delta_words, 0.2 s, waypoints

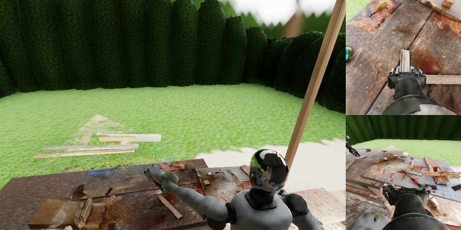R 725 1172 953, -36 59 72, 91 3 42, 102. L -109 1282 1167, 23 95 20, 68 -1 -74, 43. Camera 1299, 0 39 92, 100 0 0

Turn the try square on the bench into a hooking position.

L left 4 down 2 away 5 tipaway 1 close 43
